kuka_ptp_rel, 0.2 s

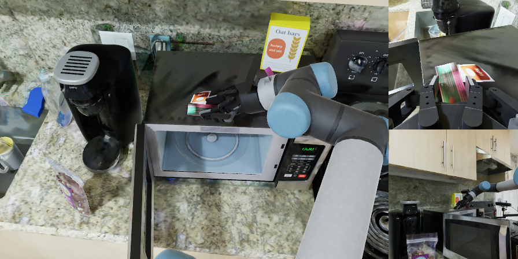R joints -224 -68 70 -78 -36 -107, 673 -191 308, 46 68 -57, 82 -57 0, 41. Camera 141 -5 920, 60 -16 -78, -26 -97 0

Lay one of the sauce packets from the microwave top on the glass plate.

GRIP(1.2)
